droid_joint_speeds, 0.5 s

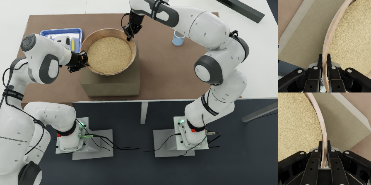R joints 12 4 21 -98 22 100 -9, 422 -1 288, -26 32 -91, 57 -71 -41, 11. L joints -13 -74 -12 -159 -27 108 -51, 247 231 288, 29 -32 -90, 57 -70 43, 10. Camera -266 -30 1092, 39 -2 -92, -3 -100 1

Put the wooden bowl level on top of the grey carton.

[0.01, 0.00, -0.01, 0.00, 0.00, 0.00, 0.00, 0.42, 0.01, 0.00, 0.00, 0.00, -0.02, 0.00, 0.02, 0.43]
